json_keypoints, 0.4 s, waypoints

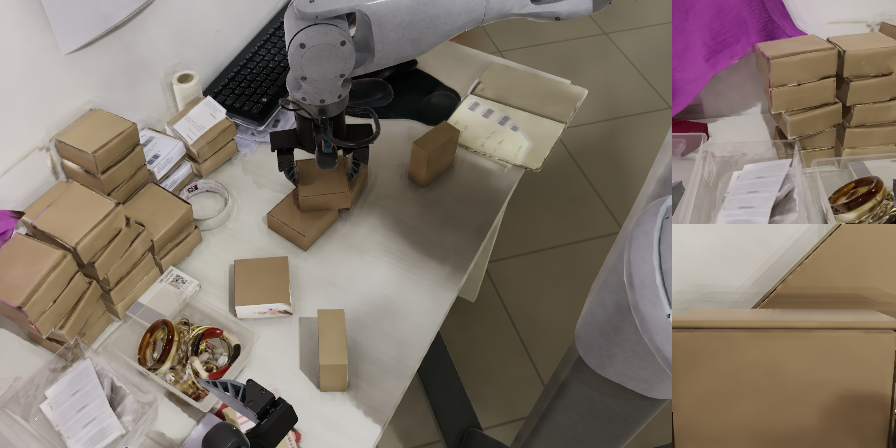R 445 -81 57, 1 1 -100, 80 60 1, 73. L 348 348 187, 94 -17 -30, -17 -98 0, 83. Camera 107 471 762, 31 -54 -78, -87 -50 0
{"right": {"points": [443.9, -81.9, 177.3, 408.2, -109.1, 56.8, 482.0, -53.2, 57.8]}, "left": {"points": [235.2, 367.6, 223.2, 339.2, 297.3, 187.5, 356.9, 398.3, 187.3]}}

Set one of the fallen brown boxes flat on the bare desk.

{"right": {"points": [441.6, -78.5, 184.5, 409.0, -103.0, 64.1, 475.9, -52.3, 64.9]}, "left": {"points": [235.0, 366.9, 223.1, 339.0, 296.7, 187.4, 356.6, 397.7, 187.3]}}
